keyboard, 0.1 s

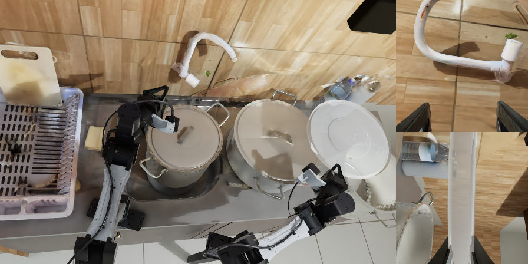R 657 827 328, 50 9 86, -2 -99 11, 15. L 68 776 501, 57 7 82, 10 98 -15, 55. Camera 1161, 20 88 44, 98 -22 0

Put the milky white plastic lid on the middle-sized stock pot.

R> d20 f6 s10 e4 x15 L> a18 w1 k1 q3
